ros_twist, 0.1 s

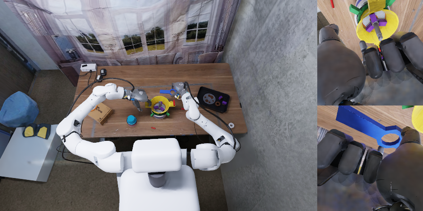R 545 -136 231, 16 12 -98, -98 16 -14, 47, tips -55 -140 231, -53 -201 234, -17 -148 130, 6 -146 128, 25 -145 122. L 422 76 242, 0 0 -100, 53 -85 0, 53, tips -84 135 220, -85 199 220, -37 148 124, -17 150 123, 3 155 118. Camera -130 -5 1335, 46 -2 -89, -5 -100 -1

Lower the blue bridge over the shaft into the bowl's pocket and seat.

right_twist: {linear: {x: -0.065, y: 0.106, z: -0.014}, angular: {x: -0.02, y: 0.01, z: 0.17}}
right_gripper: {position: 0.000}
right_thumb: {thumb_x: 0.000, thumb_y: 0.000, thumb_z: 0.000}
right_index: {index_x: 0.000, index_y: 0.000, index_z: 0.000}
right_middle: {middle_x: 0.000, middle_y: 0.000, middle_z: 0.000}
right_ring: {ring_x: 0.000, ring_y: 0.000, ring_z: 0.000}
right_little: {little_x: 0.000, little_y: 0.000, little_z: 0.000}
left_twist: {linear: {x: 0.000, y: 0.000, z: 0.000}, angular: {x: 0.00, y: 0.00, z: 0.00}}
left_gripper: {position: 0.056}
left_thumb: {thumb_x: 0.000, thumb_y: 0.000, thumb_z: 0.000}
left_index: {index_x: 0.000, index_y: 0.000, index_z: 0.000}
left_middle: {middle_x: 0.000, middle_y: 0.000, middle_z: 0.000}
left_ring: {ring_x: 0.000, ring_y: 0.000, ring_z: 0.000}
left_little: {little_x: 0.000, little_y: 0.000, little_z: 0.000}
